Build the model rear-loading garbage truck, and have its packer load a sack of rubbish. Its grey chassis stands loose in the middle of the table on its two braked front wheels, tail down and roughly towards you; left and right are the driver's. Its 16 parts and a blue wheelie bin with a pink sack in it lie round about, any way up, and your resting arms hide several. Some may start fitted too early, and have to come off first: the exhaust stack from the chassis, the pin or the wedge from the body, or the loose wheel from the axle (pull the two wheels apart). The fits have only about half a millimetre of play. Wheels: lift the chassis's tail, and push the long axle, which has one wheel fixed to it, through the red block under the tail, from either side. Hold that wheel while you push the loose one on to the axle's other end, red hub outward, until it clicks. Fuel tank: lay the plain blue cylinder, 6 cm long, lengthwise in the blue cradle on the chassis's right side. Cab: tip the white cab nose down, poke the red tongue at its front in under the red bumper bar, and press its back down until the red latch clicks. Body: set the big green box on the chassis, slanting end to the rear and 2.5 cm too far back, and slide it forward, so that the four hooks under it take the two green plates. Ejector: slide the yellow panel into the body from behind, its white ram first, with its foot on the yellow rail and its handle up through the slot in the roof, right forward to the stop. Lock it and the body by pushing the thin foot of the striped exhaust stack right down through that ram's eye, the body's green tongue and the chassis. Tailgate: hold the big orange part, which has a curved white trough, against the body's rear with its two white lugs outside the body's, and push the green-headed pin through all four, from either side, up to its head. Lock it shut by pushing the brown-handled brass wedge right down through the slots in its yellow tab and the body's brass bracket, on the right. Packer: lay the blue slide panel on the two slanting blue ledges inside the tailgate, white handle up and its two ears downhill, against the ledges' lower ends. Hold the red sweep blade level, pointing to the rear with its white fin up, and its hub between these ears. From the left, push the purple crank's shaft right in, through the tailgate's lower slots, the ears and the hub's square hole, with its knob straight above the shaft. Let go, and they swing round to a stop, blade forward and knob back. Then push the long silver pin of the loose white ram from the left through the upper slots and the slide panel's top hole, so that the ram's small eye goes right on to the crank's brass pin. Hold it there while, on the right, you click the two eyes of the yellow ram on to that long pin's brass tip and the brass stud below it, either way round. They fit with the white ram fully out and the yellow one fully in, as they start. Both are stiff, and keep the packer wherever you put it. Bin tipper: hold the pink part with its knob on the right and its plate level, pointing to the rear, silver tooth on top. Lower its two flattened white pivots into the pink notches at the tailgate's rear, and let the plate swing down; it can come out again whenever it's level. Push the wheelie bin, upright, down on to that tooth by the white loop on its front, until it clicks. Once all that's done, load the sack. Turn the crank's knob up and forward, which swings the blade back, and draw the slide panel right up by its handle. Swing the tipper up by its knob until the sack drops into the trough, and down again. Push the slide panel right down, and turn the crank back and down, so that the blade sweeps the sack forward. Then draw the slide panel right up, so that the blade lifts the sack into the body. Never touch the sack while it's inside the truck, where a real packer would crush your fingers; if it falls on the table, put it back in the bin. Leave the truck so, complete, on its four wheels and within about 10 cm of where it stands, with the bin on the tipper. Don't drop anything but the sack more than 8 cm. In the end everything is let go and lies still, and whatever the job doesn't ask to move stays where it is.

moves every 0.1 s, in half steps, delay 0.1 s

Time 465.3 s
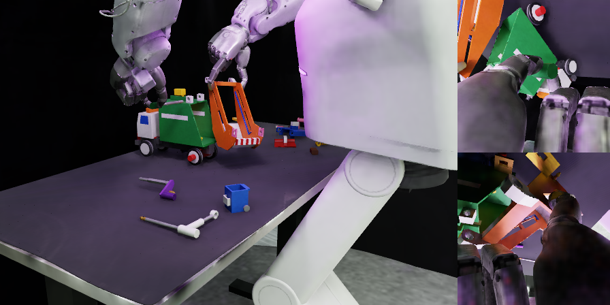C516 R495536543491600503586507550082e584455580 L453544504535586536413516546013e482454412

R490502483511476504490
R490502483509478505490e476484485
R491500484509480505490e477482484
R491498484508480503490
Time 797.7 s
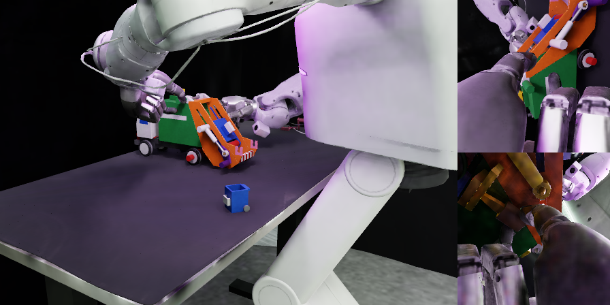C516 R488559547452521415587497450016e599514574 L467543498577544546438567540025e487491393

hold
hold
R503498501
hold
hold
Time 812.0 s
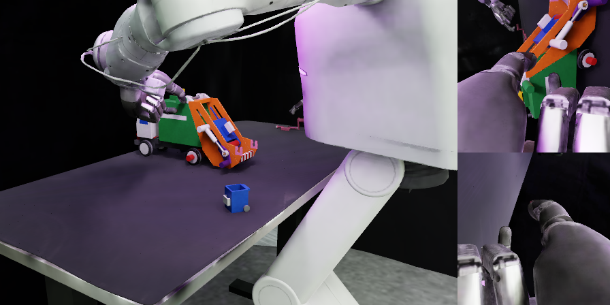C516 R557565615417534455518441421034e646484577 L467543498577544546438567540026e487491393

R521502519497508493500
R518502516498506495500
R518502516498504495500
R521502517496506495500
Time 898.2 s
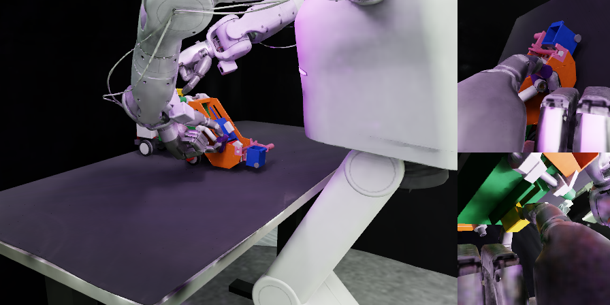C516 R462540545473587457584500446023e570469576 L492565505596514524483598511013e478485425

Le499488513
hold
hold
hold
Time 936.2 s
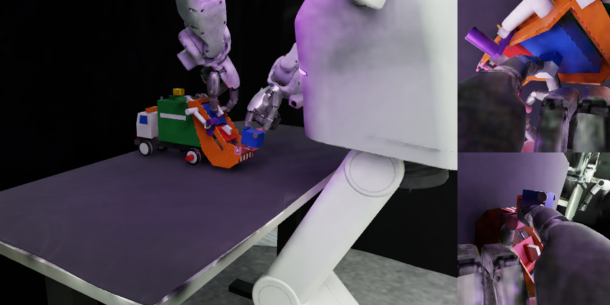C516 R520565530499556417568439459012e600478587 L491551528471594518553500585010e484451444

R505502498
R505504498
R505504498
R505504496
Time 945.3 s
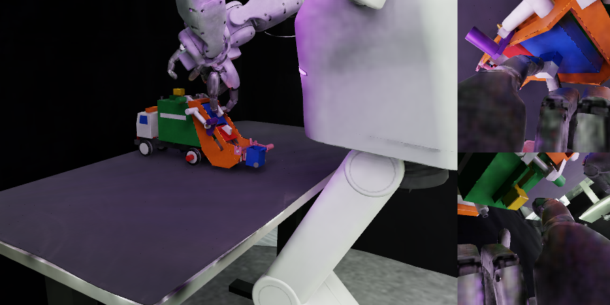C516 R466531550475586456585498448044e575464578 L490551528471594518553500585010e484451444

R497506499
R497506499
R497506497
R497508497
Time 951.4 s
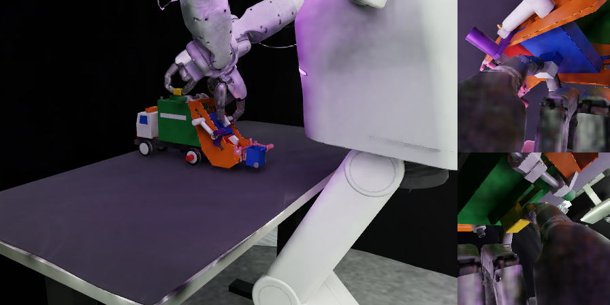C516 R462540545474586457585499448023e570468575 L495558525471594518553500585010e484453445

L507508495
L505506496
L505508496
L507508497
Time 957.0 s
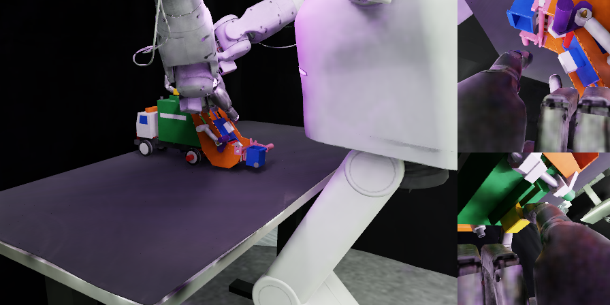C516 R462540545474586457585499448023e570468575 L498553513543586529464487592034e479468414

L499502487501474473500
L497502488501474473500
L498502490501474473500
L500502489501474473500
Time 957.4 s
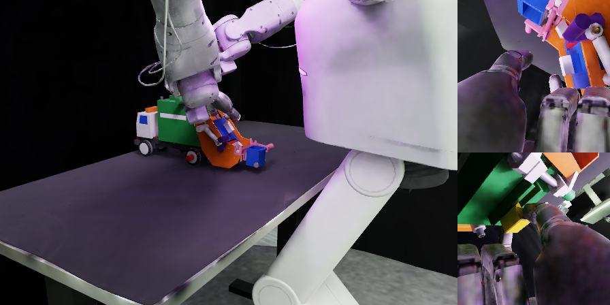C516 R462540545474586457585499448023e570468575 L498553510552576539445495583034e480472408

L499502487500474471500
L497502488500474471500
L497502488499474474500
L499502487499472474500
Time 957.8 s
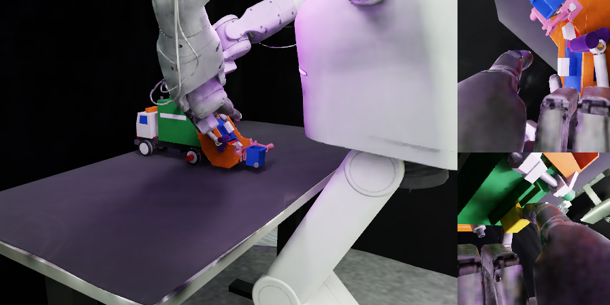C516 R462540545474586457585499448023e570468575 L498554508558564550430508571034e481476402

L497500488499472474500
L497502488499474474500
L498502490499474474500
L500502489499472472500
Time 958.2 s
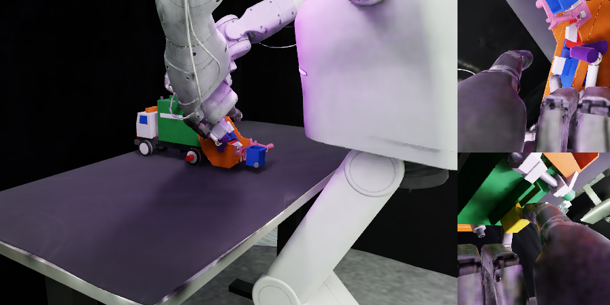C516 R462540545474586457585499448023e570468575 L497554506558553562420523555034e483479397

L499502487499472472500
L499502487497474473500
L497502488498474475500
L497500493498484486500
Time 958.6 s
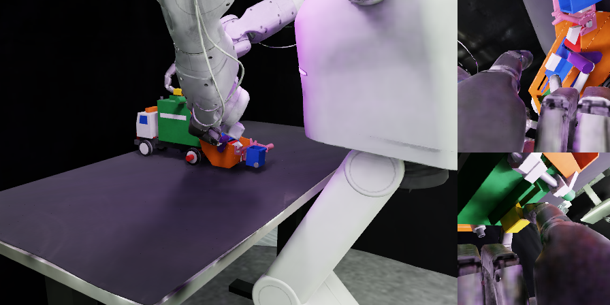C516 R462540545474586457585499448023e570468575 L497554503554542573417541538034e485481393

L499502494499486487500
L499500494499482483500
L500502491497484484500
L499502492497486484500
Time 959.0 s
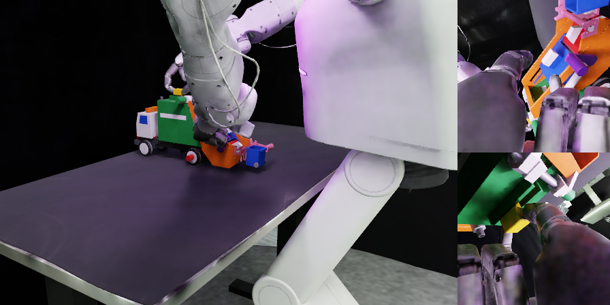C516 R462540545474586457585499448023e570468575 L497554502550538578418550528034e487482391

L499500494498484481500
L499500494498482481500
L498502496498490490500
L498502495498490490500
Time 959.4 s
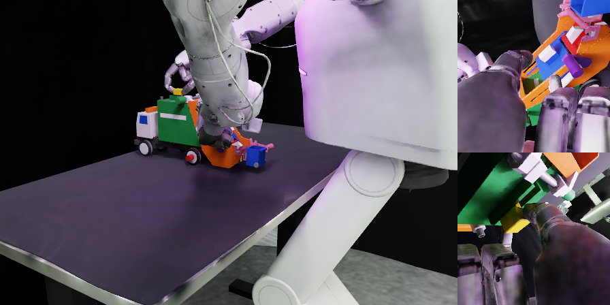C516 R462540545474586457585499448023e570468575 L497554501546534582422560519034e488483389

L499500492498484486500
L499500492497482484500
L500500496498490490500
L500502496498490490500
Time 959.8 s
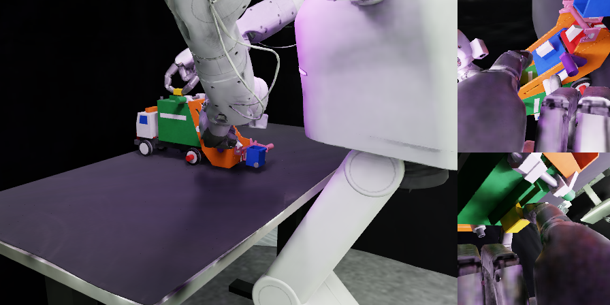C516 R462540545474586457585499448023e570468575 L497554499540531586426567510034e489483388

L498502495497486484500
L499502492496484482500
L499500494498490490500
hold
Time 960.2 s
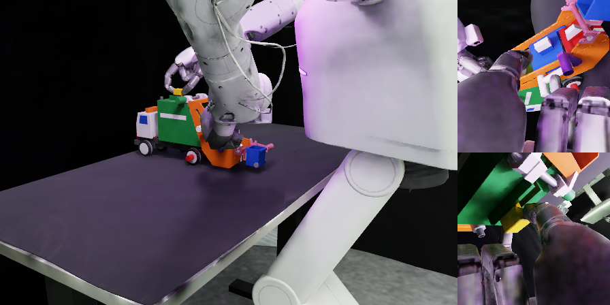C516 R462540545474586457585499448023e570468575 L497554498535529589433574502034e489484386

hold
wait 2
L498502496499488487500
L499502492496476476500
L500500489494476472500
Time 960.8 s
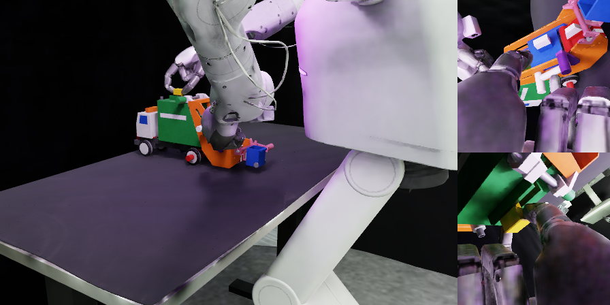C516 R462540545474586457585499448023e570468575 L496555497529527592440580495034e490484386

L499500487492476473500
L497500488492476473500
L500502489494476472500
L500502489494476472500
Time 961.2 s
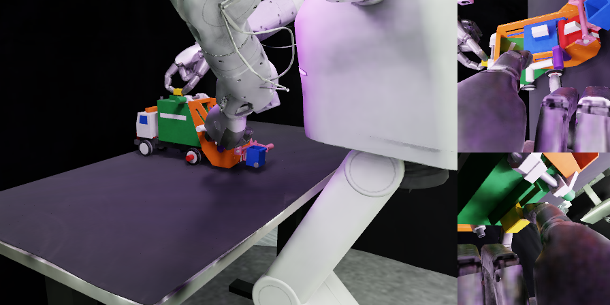C516 R462540545474586457585499448023e570468575 L496555495518527595461590482034e491484384

L497500488492478473500
L497500488492478471500
L498500490492478471500
L500500489492480471500
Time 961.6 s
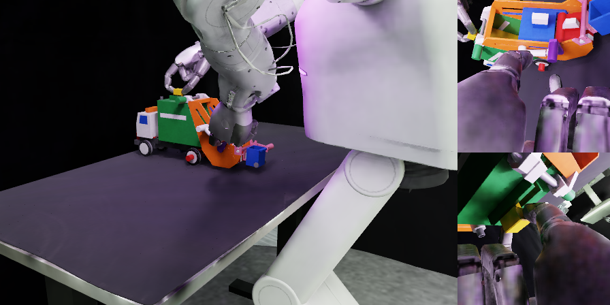C516 R462540545474586457585499448023e570468575 L496555493508530595486595471034e492484382

L499500487493480470500
L497500488493478470500
L497502488492478471500
L498502490492480471500
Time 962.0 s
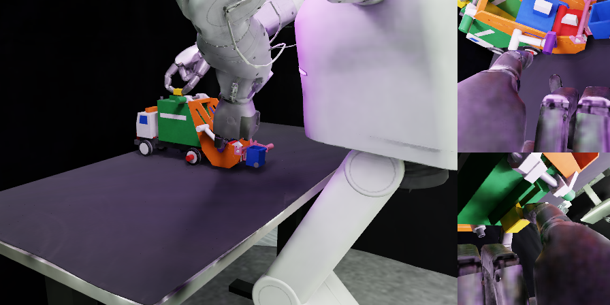C516 R462540545474586457585499448023e570468575 L495555490500535594513593465034e493484381

L498500490492480471500
L495500489492480471500
L495502489492480471500
L495506498492480471500
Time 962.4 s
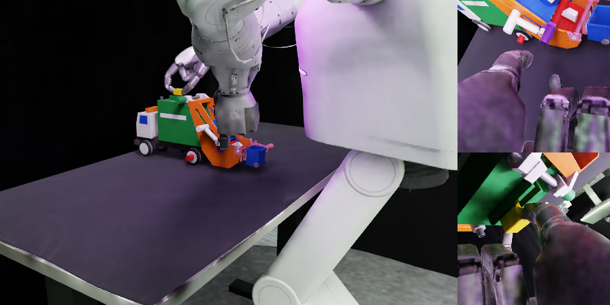C516 R462540545474586457585499448023e570468575 L495555488495542591539585463034e493484382

L494508507492480471500
L498510514495488483500e479492527
L498510516e479490527
L495504518
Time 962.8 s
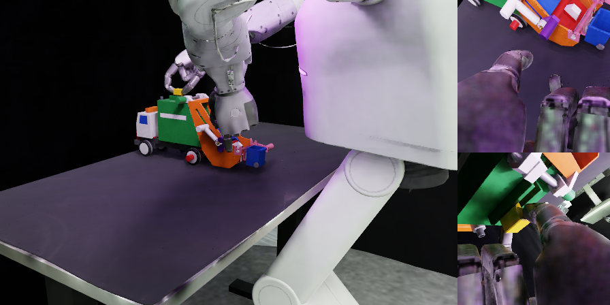C516 R462540545474586457585499448023e570468575 L494557490492546588553577464034e490483385

L498506516
L499508513501500497500
L499506512
L499506512e487486521
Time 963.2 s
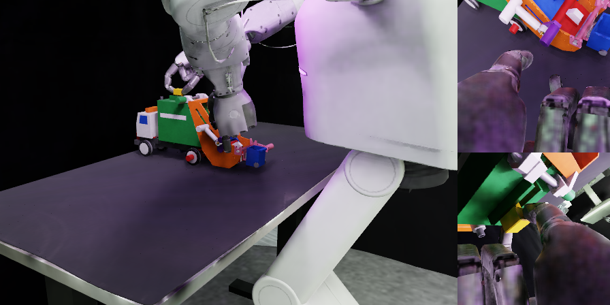C516 R462540545474586457585499448023e570468575 L494559493493546588554576465034e488483389

L500506511e486484522
L496502511
L497502508500498500500
L499502507
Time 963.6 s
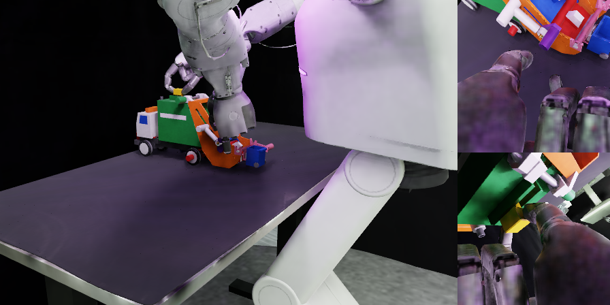C516 R462540545474586457585499448023e570468575 L494560494492546588554576465034e486481392

L499504507e490486517
L499504507e489482520
L497500508
L499502507499500498500
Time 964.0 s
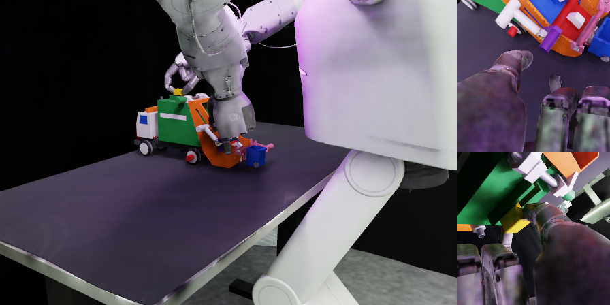C516 R462540545474586457585499448023e570468575 L494561496492546588555576465034e484480395

L499504507
L499504507
L499504507e491484519
L499504507e490480522
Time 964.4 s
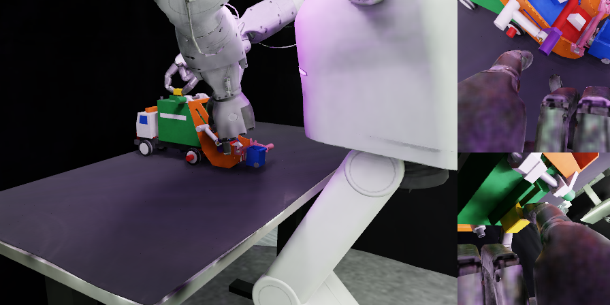C516 R462540545474586457585499448023e570468575 L494562497493547588556575465034e483479397

L497500508
L500500504
hold
hold
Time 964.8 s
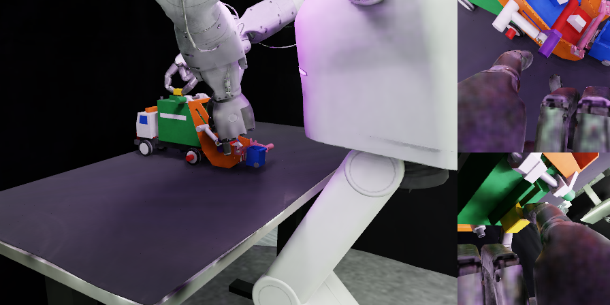C516 R462540545474586457585499448023e570468575 L494562498493547588555575465034e482477399

hold
L499502503
L499504507
L499504507501498502500
L501504506
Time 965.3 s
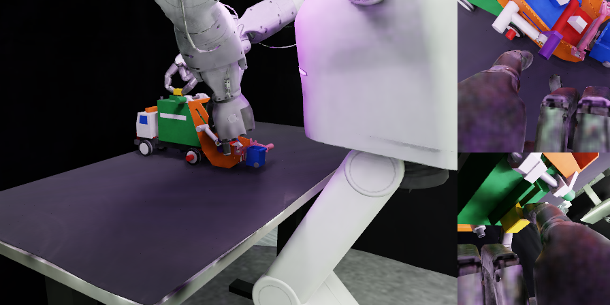C516 R462540545474586457585499448023e570468575 L493562499492546588555576465034e482477401

L502504505e494486516
L501504506e493484518
L497502508
L499504507503500501500
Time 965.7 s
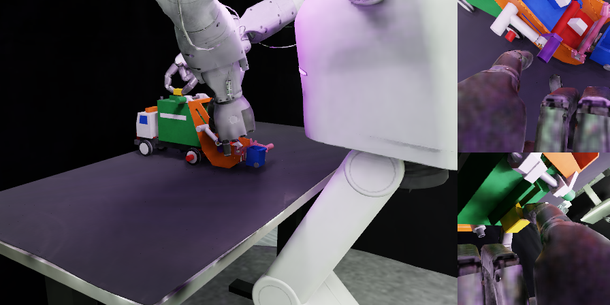C516 R462540545474586457585499448023e570468575 L493563500491546588555576465034e481476403

L499504507
L500504504
L501504506e494490516
L499504507e495488518
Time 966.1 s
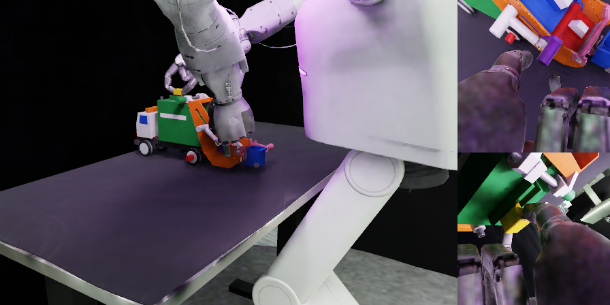C516 R462540545474586457585499448023e570468575 L494564501491545589555576466034e480476405

L497502508
L499504507
L501504506
L501502506
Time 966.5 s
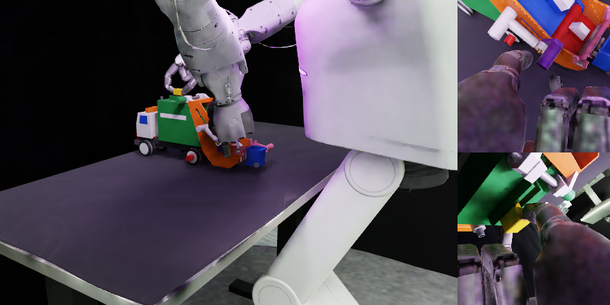C516 R462540545474586457585499448023e570468575 L493564503491545589555577466034e480475407

L499504507
L499504507
L501504506
L499504507
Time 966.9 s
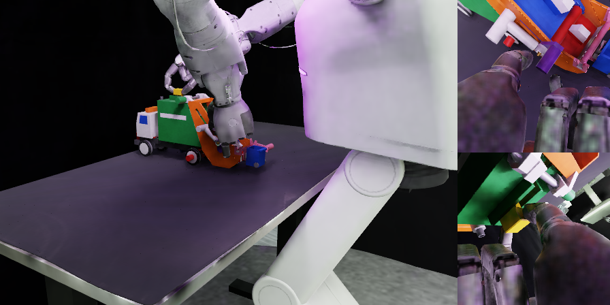C516 R462540545474586457585499448023e570468575 L493565504491545589555577466034e479475409

L499504507e496492515
L501504506e496492515
L500500504
hold
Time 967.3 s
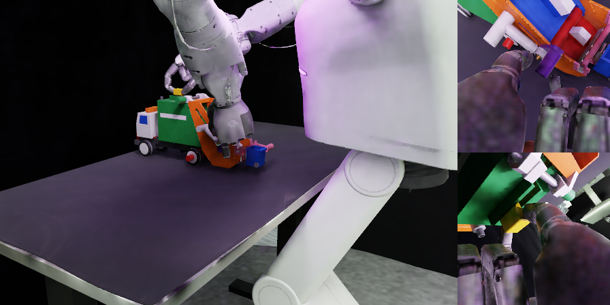C516 R462540545474586457585499448023e570468575 L493566505491545589555577466034e479475411

hold
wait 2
L500502500500500500464
L500502500500500500464
L500500500500500500489
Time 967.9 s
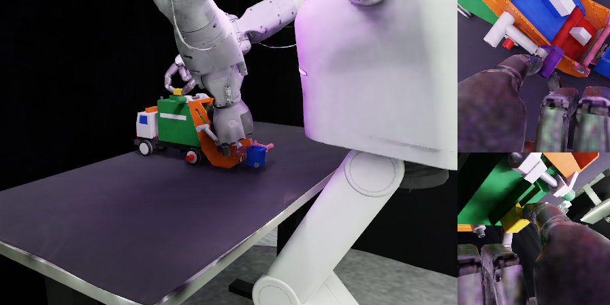C516 R462540545474586457585499448023e570468575 L493566505491545589555577466013e479475411

L500500500500500500489
L500500500500500500489
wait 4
L501502497499500498490
L503504497497500497490
L505506496496500495490
L505506498498500495490
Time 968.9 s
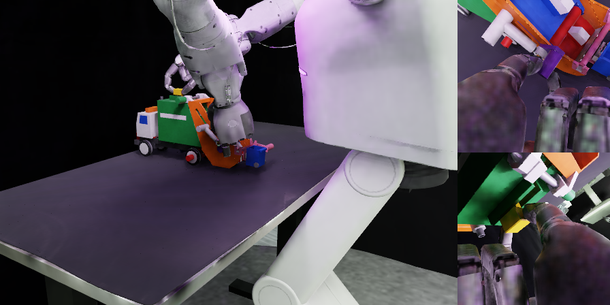C516 R462540545474586457585499448023e570468575 L493566505492547588556575465013e479475411

L505504498498500495490
L505506496496500495490
L505506496496500495490
L504506498496500495490
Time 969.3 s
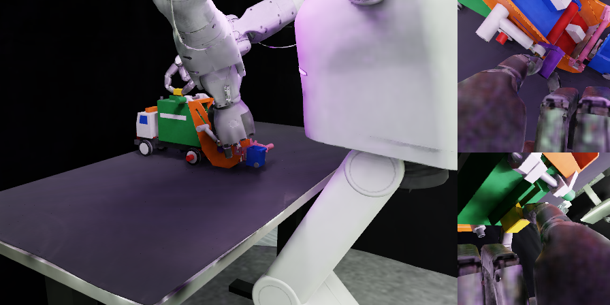C516 R462540545474586457585499448023e570469575 L494567504494549587559572464013e479475412

L504506498498500495490
L505506496498500495490
L503506497e499490512
L503508497496500495490e498488514
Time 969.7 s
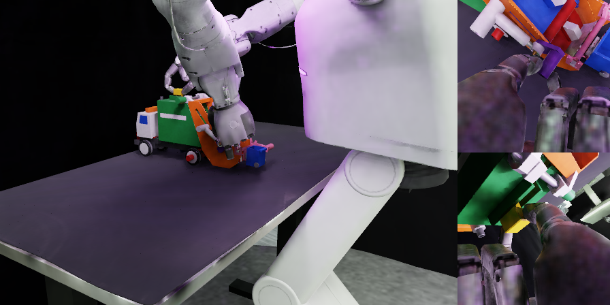C516 R462540545474586457585499448023e570469575 L495569504495551586561569463013e478475413

L504506498496500495490
L504506498498500495490
L504508498
L502508499497500497490
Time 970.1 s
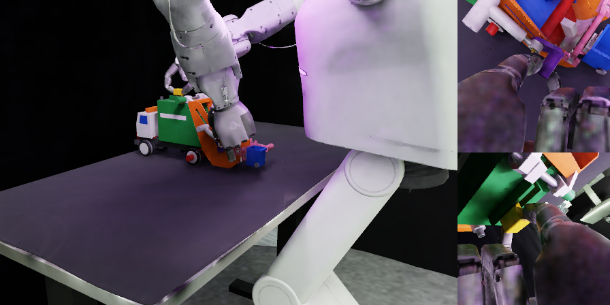C516 R462540545474586457585499448023e570469575 L496570504497552585564566461013e478474415

L502508499496500495490
L502506499496500495490
L501506497498500495490e498492514
L501508497498500495490e498490516
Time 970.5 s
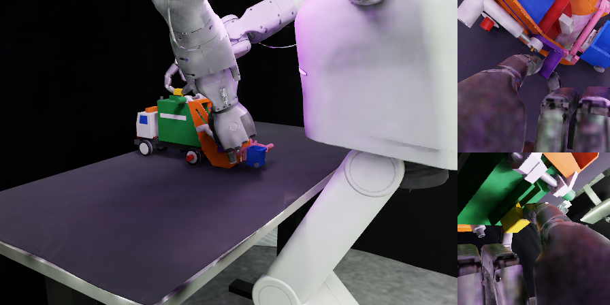C516 R462540545474586457585499448023e570469575 L496571503499554584566563460013e478474416

L500508500
L500508500497500497490
L500506500496500495490
L500506500498500495490
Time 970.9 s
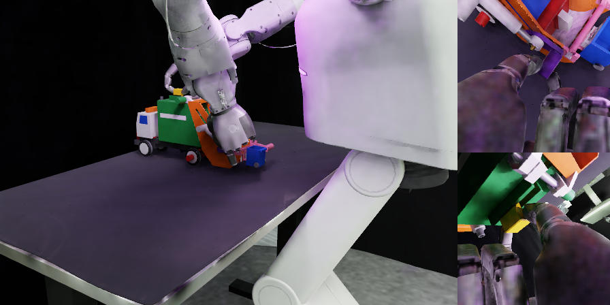C516 R462540545474586457585499448023e570469575 L496573503501557582568560458013e478473419

L500508500498500495490
L500508500496500495490
L498508501
L498508501498500496490e499492518
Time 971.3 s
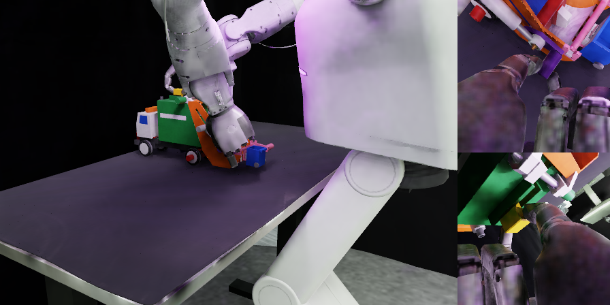C516 R462540545474586457585499448023e570469575 L497574503503558581570556457013e478473421

L498508501498500495490e500490520
L498506501496500495490
L498506501
L496506502498500496490
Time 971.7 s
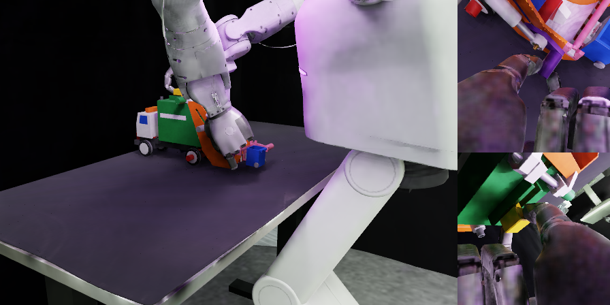C516 R462540545474586457585499448023e570469575 L496576503505560580572553456013e477473423

L496506502498500495490
L496508502496500495490
L496508502e500494520
L496506502498500496490e500492520
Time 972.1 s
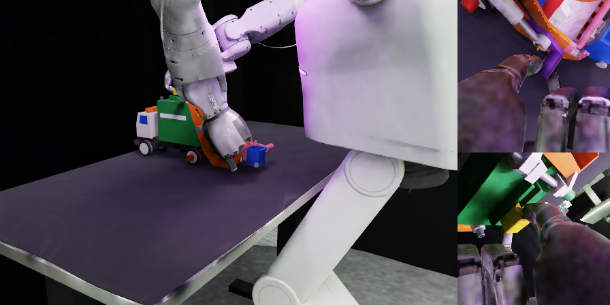C516 R462540545474586457585499448023e570469575 L496578503507561579574550455013e477473425

L497506503498500495490
L495506504498500495490
L495506502496500495490
L495506502
